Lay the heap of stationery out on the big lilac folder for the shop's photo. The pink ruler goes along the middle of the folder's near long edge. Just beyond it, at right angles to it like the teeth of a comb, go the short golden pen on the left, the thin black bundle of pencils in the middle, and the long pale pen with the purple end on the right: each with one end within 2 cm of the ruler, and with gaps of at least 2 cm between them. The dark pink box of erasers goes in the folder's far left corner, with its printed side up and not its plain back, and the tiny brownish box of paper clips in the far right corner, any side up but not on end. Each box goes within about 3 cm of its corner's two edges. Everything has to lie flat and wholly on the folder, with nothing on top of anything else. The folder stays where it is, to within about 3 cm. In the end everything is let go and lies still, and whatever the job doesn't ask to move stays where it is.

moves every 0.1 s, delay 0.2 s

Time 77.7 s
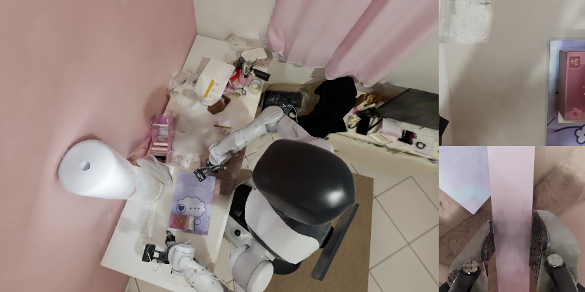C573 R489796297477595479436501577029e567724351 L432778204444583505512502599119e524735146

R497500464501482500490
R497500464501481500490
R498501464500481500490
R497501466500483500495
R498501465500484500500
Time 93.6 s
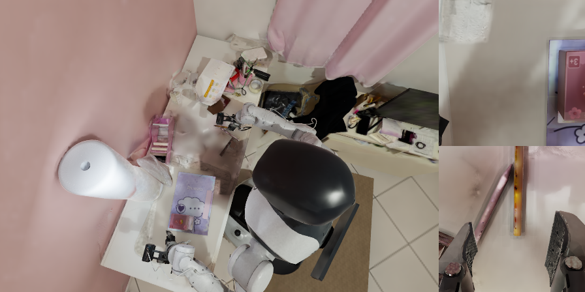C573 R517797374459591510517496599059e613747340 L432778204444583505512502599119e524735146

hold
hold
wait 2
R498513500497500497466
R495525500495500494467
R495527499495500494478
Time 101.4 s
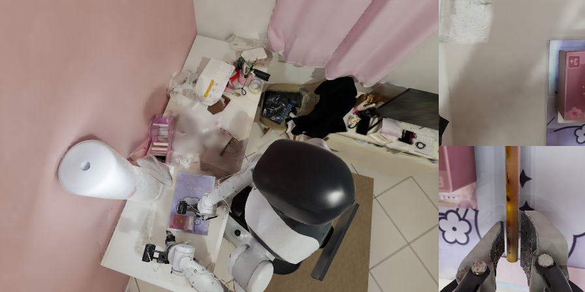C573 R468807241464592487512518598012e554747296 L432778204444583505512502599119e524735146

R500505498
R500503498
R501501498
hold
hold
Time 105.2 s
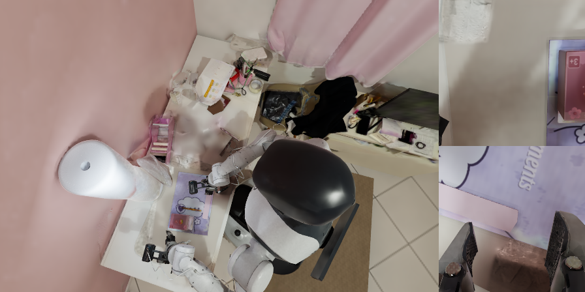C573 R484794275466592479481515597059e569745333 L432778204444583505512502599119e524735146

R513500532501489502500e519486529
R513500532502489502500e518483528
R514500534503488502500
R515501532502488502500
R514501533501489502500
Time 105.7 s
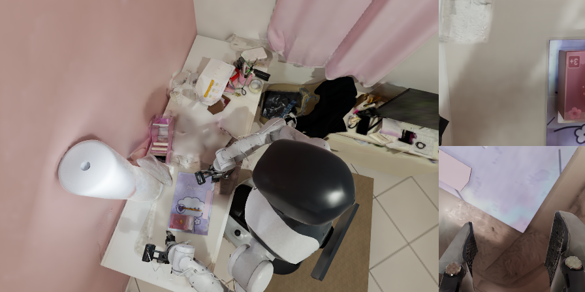C573 R492794291468591474460512591059e579739346 L432778204444583505512502599119e524735146

R514501533501489502500
R513500533502489502500
R514500532502489502500
R513500532501489502500
R514502533501490501500
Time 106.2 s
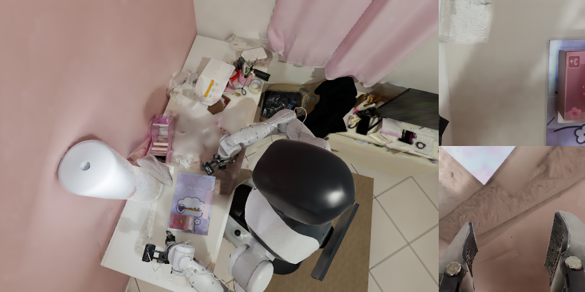C573 R500795307471591469440508580059e589733354 L432778204444583505512502599119e524735146

R513501534501491502500
R513501533501491502500
R514501534502492501500
R514502534502492501500
R512501531501493501500
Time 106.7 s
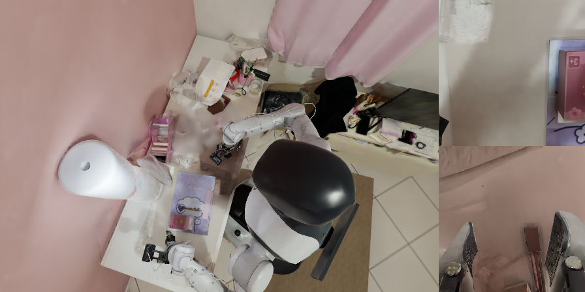C573 R507796323475591466426505567059e597727359 L432778204444583505512502599119e524735146

R510501526501495501500
R508501521500496501500
R505501512
R503500510500499500500
R504500509500498501500
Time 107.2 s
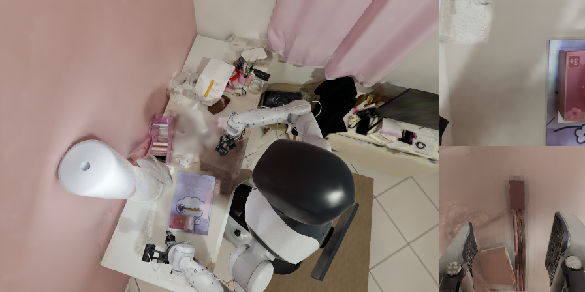C573 R512797335477591465420503560059e602723361 L432778204444583505512502599119e524735146

R504500511e503490505
R504500508500499500500e501489505
R504501508
R503501507501498500500
R504501507
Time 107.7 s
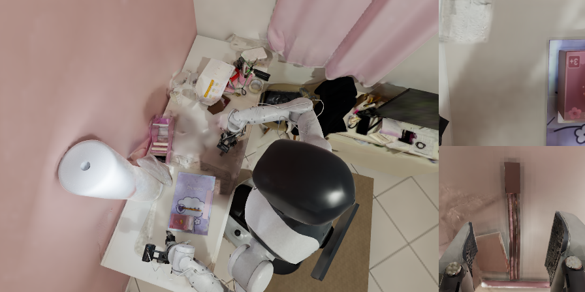C573 R513796339477590464418502558059e603720362 L432778204444583505512502599119e524735146

R503501506
R502501504e500493503
Re499493503
hold
hold
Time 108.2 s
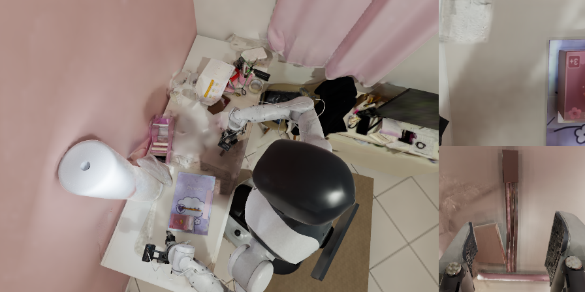C573 R515797342477591465417502556059e603719363 L432778204444583505512502599119e524735146

hold
hold
R499512497499500501471
R498525493498501501471
R500529492497501500481
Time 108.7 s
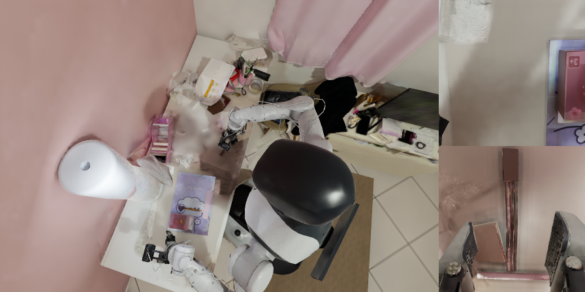C573 R514798342476590465417501556049e603719363 L432778204444583505512502599119e524735146

R500525494
R501520497e494501500
R501517497e494498501
R501510500
R500506500
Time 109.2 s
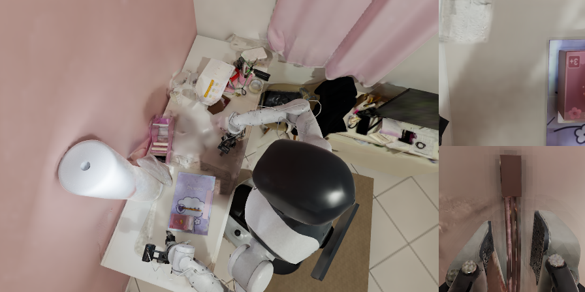C573 R514810340476589462418502557031e600722362 L432778204444583505512502599119e524735146

R499503499500500501469
R500502499500500500469
R502502498500500499482
R502501498500499499487
R502501498500499500487
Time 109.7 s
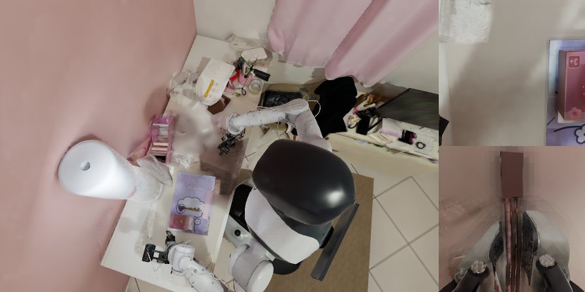C573 R513811340475589463418501558014e600722362 L432778204444583505512502599119e524735146

R501502498500500500487
R501496499
R502490499
R500472500e504481508
R498456501e506475510
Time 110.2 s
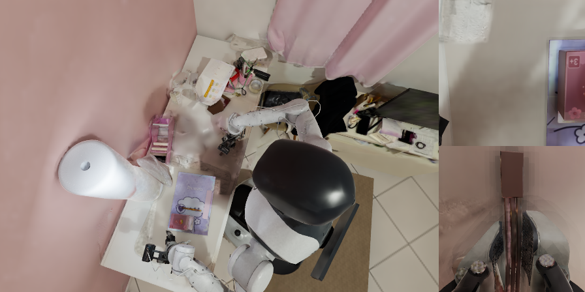C573 R514810339476590463418502558014e600721362 L432778204444583505512502599119e524735146

R496468504
R497488502
R499498501
R499498500
R499498500
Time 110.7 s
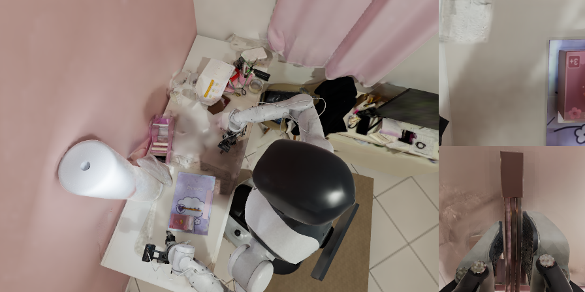C573 R514799340476590463418502558014e601716364 L432778204444583505512502599119e524735146

R499498501
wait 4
R491499488500502500490
R483498476500505500490
R480497467499506500490
R481498468499507500490
R481499468499508500490
R482500468500508500490
R481499468500509500490
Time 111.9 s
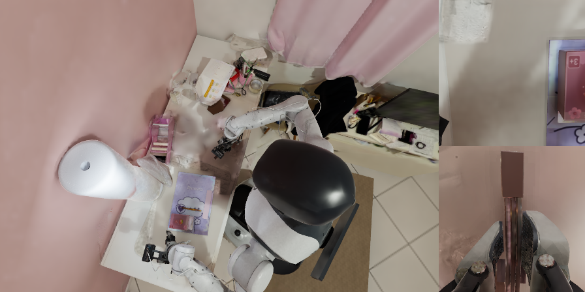C573 R504797327470589467427501568014e595718363 L432778204444583505512502599119e524735146

R481499467499509500490
R481498467499510500490
R481498468499511499490
R480498467499511500490
R480499468499512500490
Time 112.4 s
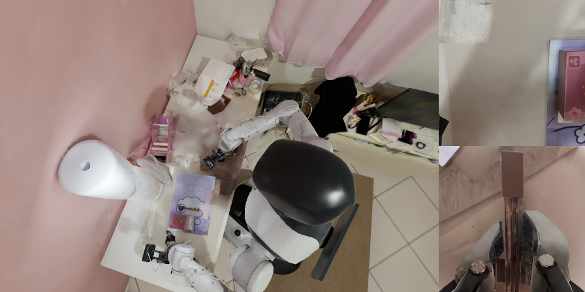C573 R494797312465590473442501581014e586724359 L432778204444583505512502599119e524735146

R481499467499512500490
R481499467500511500490e477519479
R481500468500512500490e477519477
R481500467499513500490
R481500468499512500490
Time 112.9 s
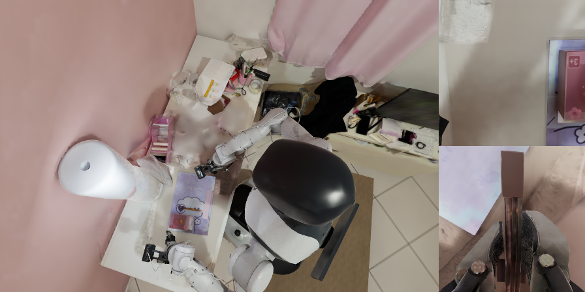C573 R484796296459589482462501593014e574731350 L432778204444583505512502599119e524735146

R480500468499511500490
R481502468499511499490
R482502468500511499490
R482502468500511499490
R482502468500511500490
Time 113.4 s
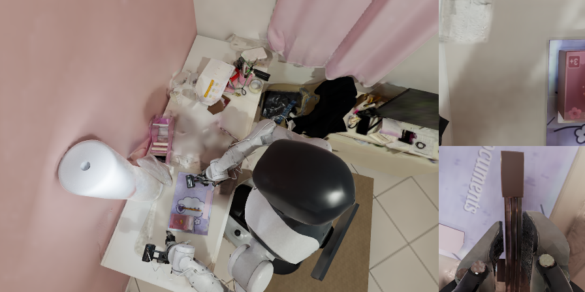C573 R473796281456589492484501599014e561736336 L432778204444583505512502599119e524735146

R482503469500510500490e480508462
R482503468499509499490e481507459
R482504467498510499490
R481504469499509500490
R484511473500507500490
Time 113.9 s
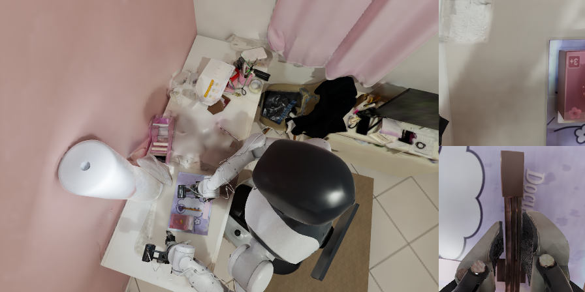C573 R463797266455589500503502600014e551739319 L432778204444583505512502599119e524735146

R488515479500506499490
R493513486500504499490e499505471
R496512491500503499490e503507477
R499515492
R499514494
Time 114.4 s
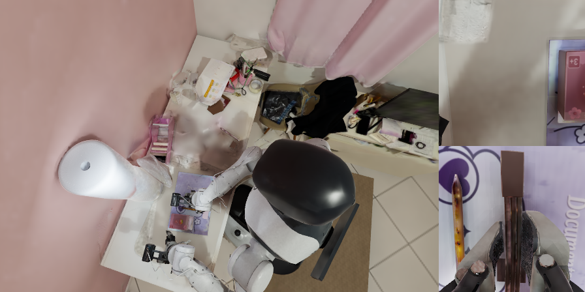C573 R456802257455589505512501599014e546739304 L432778204444583505512502599119e524735146

R500510496
R501508497
R500508497
R500508497
R501507497
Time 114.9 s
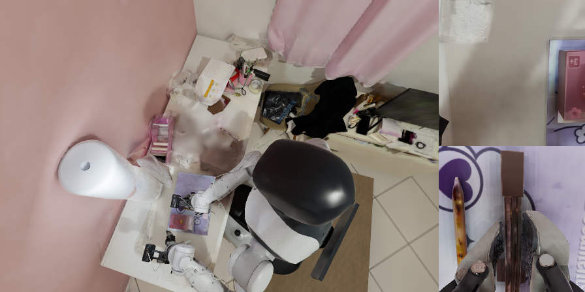C573 R456807255455589505512501599014e547740299 L432778204444583505512502599119e524735146

R501506498
R500505498e504504493
R500503498e504504494
R502503497
R502501498
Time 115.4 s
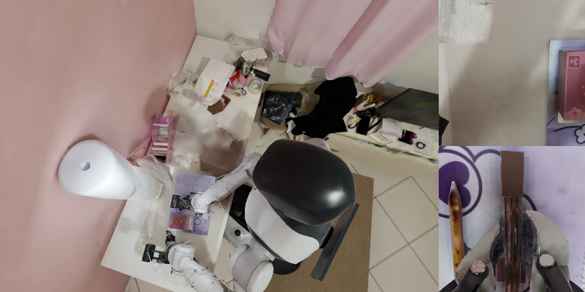C573 R455809255455589505512501599014e548741296 L432778204444583505512502599119e524735146

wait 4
R500500500499501500514
R500500500499501500509
R500500500500500500507
hold
hold
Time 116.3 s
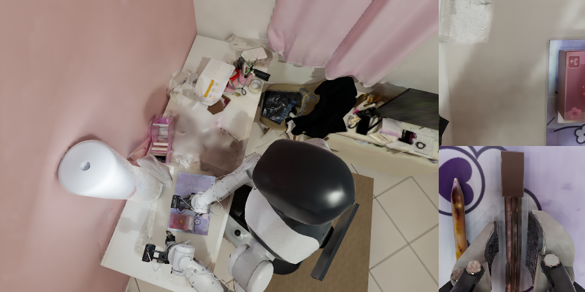C573 R456809255456590504513502599023e548741296 L432778204444583505512502599119e524735146

hold
R500493500
R500486500
R499473505500500501535
R501464510500500501535
R500459512501500501526
R500458511501499501508
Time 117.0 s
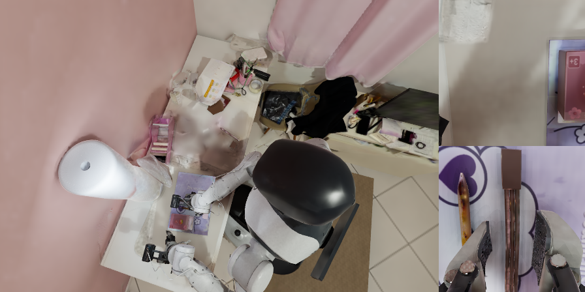C573 R457800256457590504513502599051e547740300 L432778204444583505512502599119e524735146

R500458511e496492518
R501458513e496491518
R500474507
R497489504
hold
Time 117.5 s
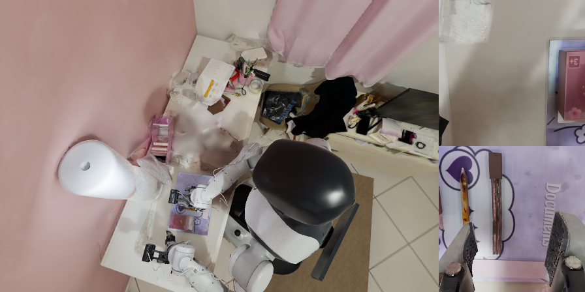C573 R458782261456590504512502599059e545737309 L432778204444583505512502599119e524735146

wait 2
R501502503498501500500e503503502
R505507511495503499500e511510506
R512515523491506497500e522520512
R519522537488509496500e534527517
R527528553487512496500e546532520
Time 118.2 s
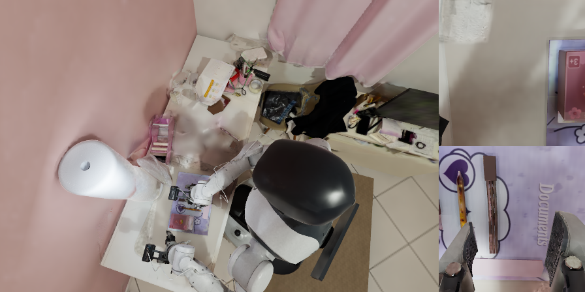C573 R460784266457590500516508598059e551740313 L432778204444583505512502599119e524735146

R536532568488515497500e558534522
R547534582490517498500e569531522
R558533593494518498500e577525520
R569528599499517498500e580516518
R577519600504516499500e582507516
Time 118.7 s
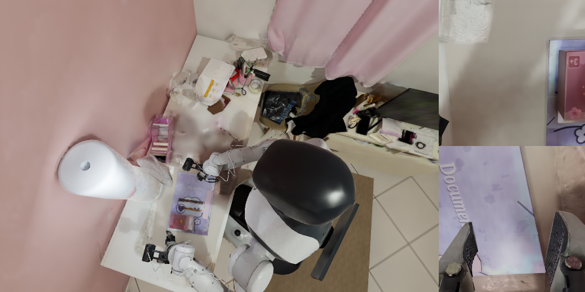C573 R478798302460592494541523588059e578752323 L432778204444583505512502599119e524735146

R580509595508513498500e579497515
R577499584511510498500e570489513
R568490571513506498500e560484511
R556485555512503498500e548482509
R540485539510501498500e534484507
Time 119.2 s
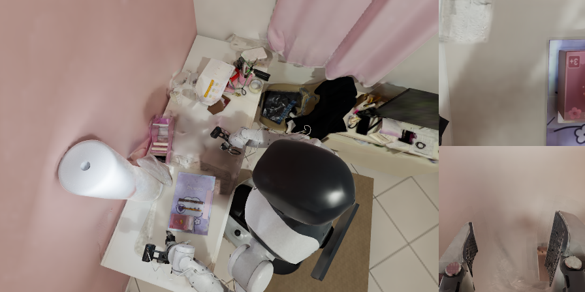C573 R514801348463591516559509580059e611753331 L432778204444583505512502599119e524735146

R523490521506500498500e519490504
R509496507e507496501
R502500501
hold
hold
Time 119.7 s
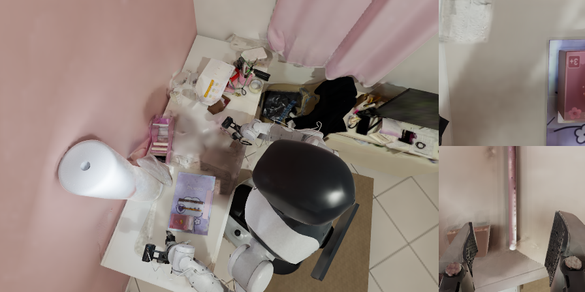C573 R524797359465590525560501580059e623748334 L432778204444583505512502599119e524735146

hold
R499513501497500497465
R496526503495501494465
R495527501495501495477
R496523500496500496494e489498509
R498519499498500498500e496495509
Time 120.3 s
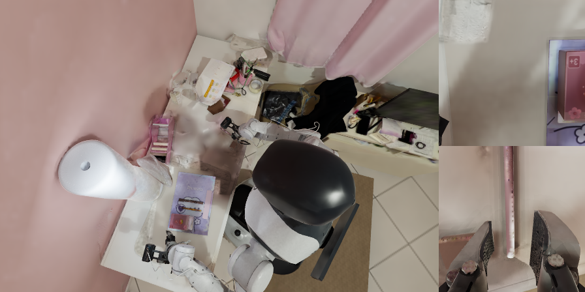C573 R524804360471593521560501580026e620749334 L432778204444583505512502599119e524735146

R500515502
R500511499
R500507498
R500504497499499500475
R500502498499499500475e500497504
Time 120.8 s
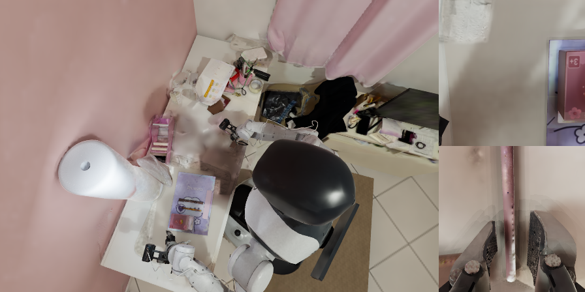C573 R523811361472594520561501579025e618749336 L432778204444583505512502599119e524735146

R500501499500500500487e500497504
R500501500500500499493
R500501499500500500493
R500501499500500500493
R500495499
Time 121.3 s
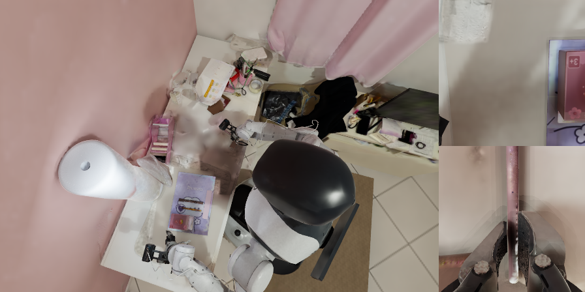C573 R523811360472594519560501580008e618748337 L432778204444583505512502599119e524735146

R500490499
R499472500
R499456502e502481523
R497467504e502484519
R498488504
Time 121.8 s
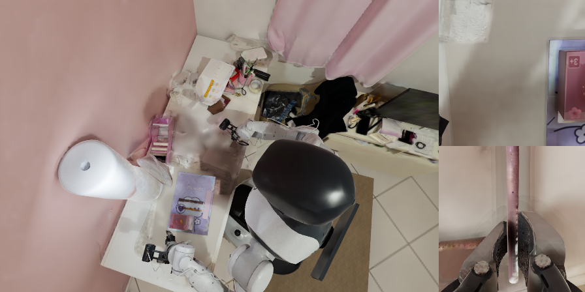C573 R524802359473595518561502579008e618746339 L432778204444583505512502599119e524735146

hold
hold
hold
R489498490500499500493
R479498480500498500493
R473497474500496501493
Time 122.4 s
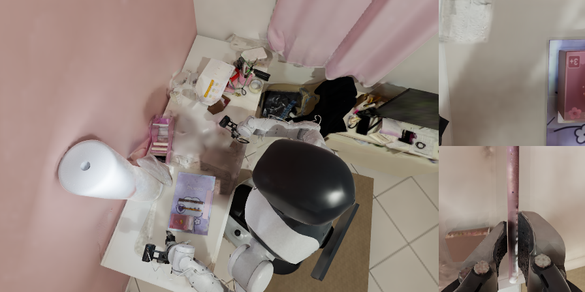C573 R522799359473594519560501580008e616743343 L432778204444583505512502599119e524735146

R474497474500496501493e477500507
R474497474500496500493e476497509
R474497475500495500493
R474497474500495500493
R475498473500495500493
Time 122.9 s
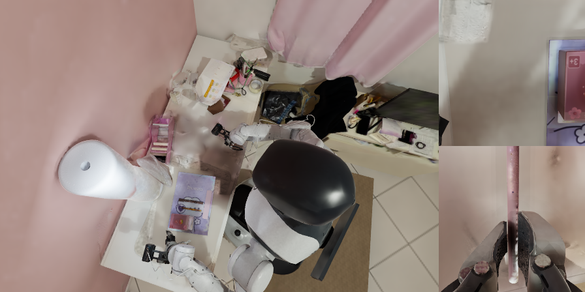C573 R510798345471594517555501584008e606745343 L432778204444583505512502599119e524735146

R475498473500495501493
R476498473500495501493e474497502
R476498472500494500493e473495503
R476497474501494500493
R476497473500494500493
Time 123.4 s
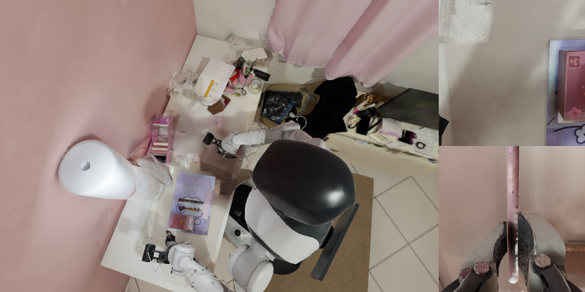C573 R499797332470594514547502588008e593747342 L432778204444583505512502599119e524735146

R477498472500494500493
R477498471500494500493
R478498470500494500493e474496495
R479498470500494500493e474494496
R479498472501494501493
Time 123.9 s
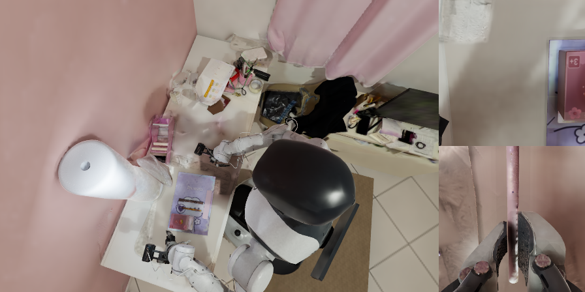C573 R488797317469594511538502593008e580747338 L432778204444583505512502599119e524735146

R480499470500494501493
R481500469500494500493
R482500468500494500493
R484499468500494500493
R485500467500494500493e478494489
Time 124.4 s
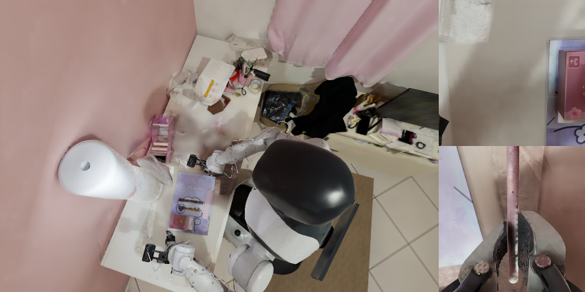C573 R479796302468594508528502596008e569745332 L432778204444583505512502599119e524735146

R485500467500495500493e478493488
R486500468501495500493
R486500467501495501493
R487502466500496501493
R487503467500496500493
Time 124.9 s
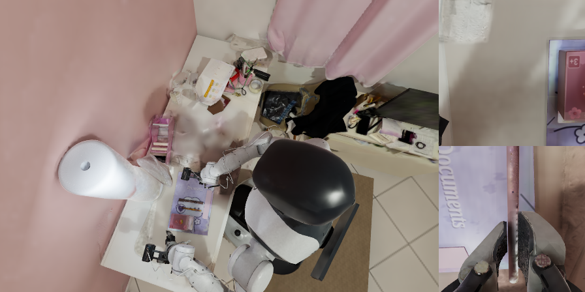C573 R472797285467594505519501598008e559744324 L432778204444583505512502599119e524735146

R489509471500497500493
R491514477500497500493
R495513485
R497513490
R498513493
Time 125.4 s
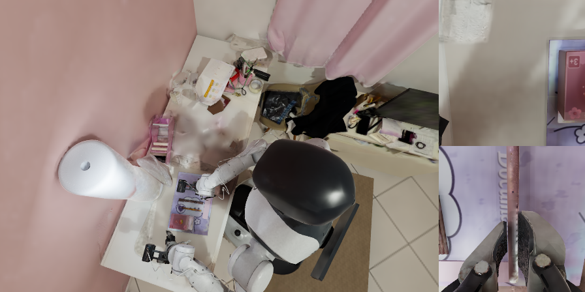C573 R467801273466594503514501599008e554743315 L432778204444583505512502599119e524735146

R500513494e498500495
R500509496e498499497
R498507499
R498507499
R500508498
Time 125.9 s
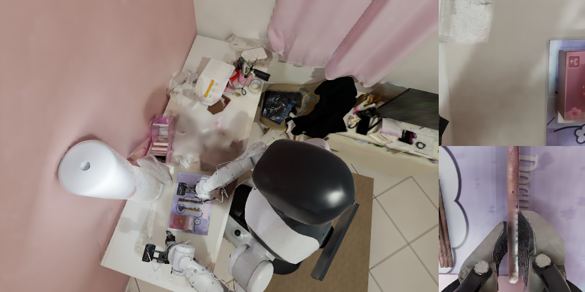C573 R466806271466594503514501599008e553744312 L432778204444583505512502599119e524735146

R500507498
R500506497
R500505498
R500503498
hold
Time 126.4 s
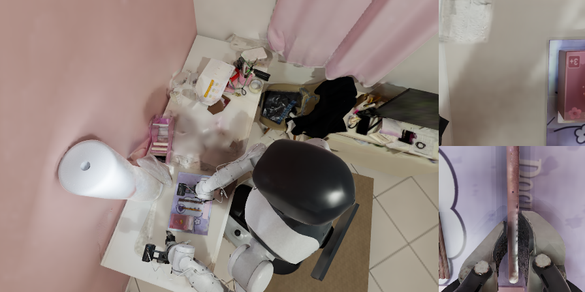C573 R466809270466594504514501599008e553744310 L432778204444583505512502599119e524735146

hold
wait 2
R499500499500499500514
R499499500500499500509
R500499500500500500506
hold
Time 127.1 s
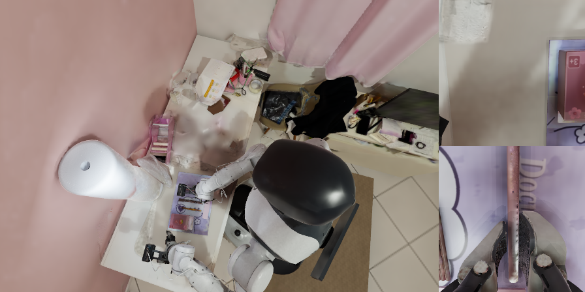C573 R466810270467594503513501599016e553744310 L432778204444583505512502599119e524735146

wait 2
R500493501
R500486501
R499477504500500501540
R501473508500500501540
R501471510501500501532
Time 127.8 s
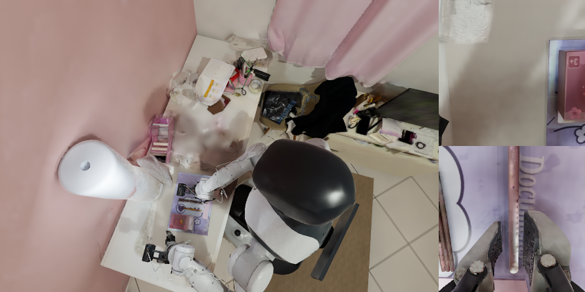C573 R467805270467594503514502599028e552743312 L432778204444583505512502599119e524735146

R501471510501500500513
R500482506
R498493503
hold
hold
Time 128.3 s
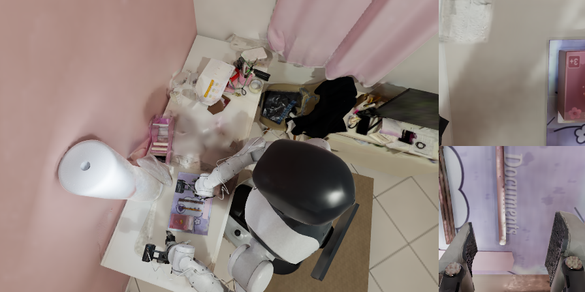C573 R467794273467594503513501599060e551740318 L432778204444583505512502599119e524735146

hold
R500500502501498500500e501500503
R501500507504493501500e500496509
R503499513507487501500e500491517
R506499521511481500500e499485525
R509499529515476498500e498479530
R514501537517473496500e499473535
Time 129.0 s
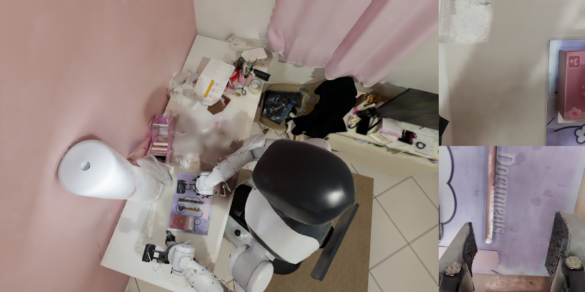C573 R469794278466594505496493600060e551736324 L432778204444583505512502599119e524735146

R521504544518472493500e502468538
R529506552519471490500e505464539
R536506559518472487500e509461539
R544506564517474484500e512458538
R550504567515477481500e515457534
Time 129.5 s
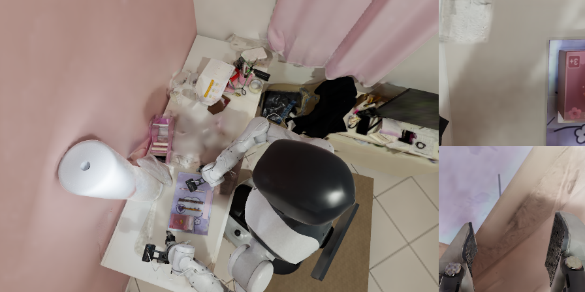C573 R482797301475595518445471578060e553721342 L432778204444583505512502599119e524735146

R556502565512480479500e519458531
R557498561508484480500e521461527
R558496553505487481500e522464523
R553494545504490483500e521469517
R546494534502493485500e518476512
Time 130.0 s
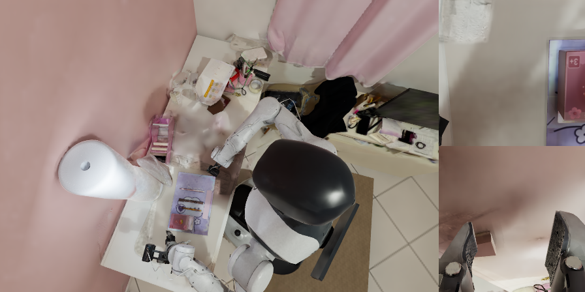C573 R510797332501595530413486548060e561703356 L432778204444583505512502599119e524735146

R535495524500496489500e514482509
R521497514500498494500e509489505
R509498506e504496502
R503500501
hold
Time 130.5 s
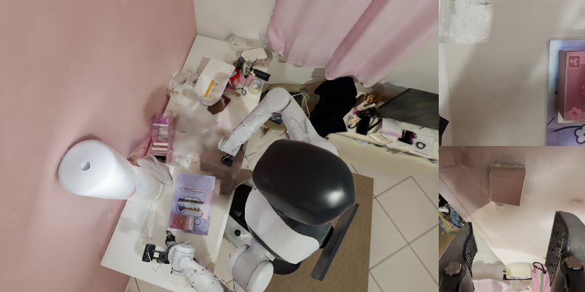C573 R525795343514594532409499541060e568694361 L432778204444583505512502599119e524735146

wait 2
R506512506500504499495
R510523512500508499495
R510528511500508499500
R507526506500506500500e491504495
R504522502500503500500e488500494
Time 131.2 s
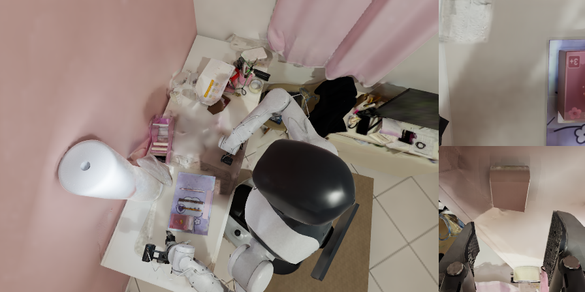C573 R527801346517594531412500548055e568696361 L432778204444583505512502599119e524735146

R502516503
R500511502
R501508500
R501504500500500500460
R501502499500500500460
